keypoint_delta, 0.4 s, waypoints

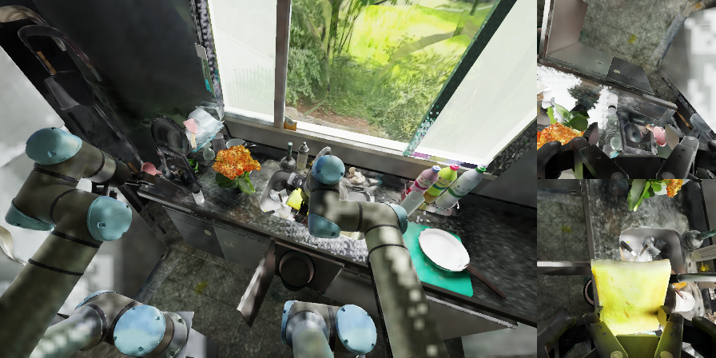R 140 682 475, -3 94 34, 45 -29 84, 69. L -422 559 463, -1 90 43, -100 0 -2, 88. Camera 959, 0 75 66, 100 0 0

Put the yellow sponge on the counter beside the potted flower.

R438529550561491528489511468 L500500500
